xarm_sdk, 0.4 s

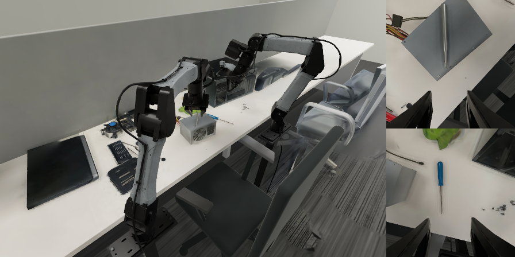R 239 -283 201, 31 9 -95, 27 -96 -1, 49. L 204 -11 179, 18 -23 -96, -76 -65 1, 42. Camera -318 469 647, 59 -52 -61, -66 -75 0
right.set_servo_cartesian([239.5, -283.0, 201.5, -179.7, -19.1, 15.8])
right.set_gripper_position(424)
left.set_servo_cartesian([204.0, -11.3, 179.5, 179.2, -16.8, -49.0])
left.set_gripper_position(361)

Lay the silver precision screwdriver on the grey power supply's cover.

right.set_servo_cartesian([239.5, -283.0, 201.3, -179.7, -19.0, 15.8])
right.set_gripper_position(432)
left.set_servo_cartesian([211.4, -12.9, 185.0, 180.2, -18.8, -48.3])
left.set_gripper_position(366)
